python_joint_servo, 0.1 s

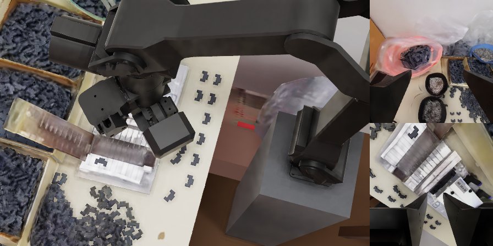R joints 0 89 57 -55 1 -45, 268 -225 57, 6 -2 -100, 70 -71 6, 26. L joints -1 71 74 -43 1 -1, 358 213 279, 77 -2 -64, -1 -100 2, 86. Camera 143 -2 756, 8 -29 -95, -96 -26 -1
right.servo_j([-0.002, 1.551, 1.000, -0.961, 0.025, -0.784])
right.gripper.move(0.026)
left.servo_j([-0.009, 1.235, 1.295, -0.756, 0.009, -0.016])
left.gripper.move(0.086)

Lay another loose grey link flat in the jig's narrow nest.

right.servo_j([-0.146, 1.484, 0.896, -0.958, 0.009, -0.552])
right.gripper.move(0.027)
